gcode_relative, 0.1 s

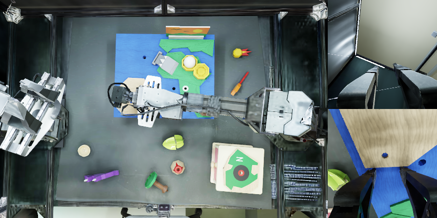R 63 29 103, 0 -5 -100, 98 -19 1, 33. L 44 195 549, 27 -24 93, -90 28 33, 19. Camera 6 -14 861, 5 2 -100, 0 -100 -2

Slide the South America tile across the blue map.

T1 G91 G1 X-0.2 Y2.4 Z0.6 A0.0 B0.0 C-0.7 S33.5
T2 G91 G1 X0.0 Y0.0 Z0.0 A0.0 B0.0 C0.0 S19.9
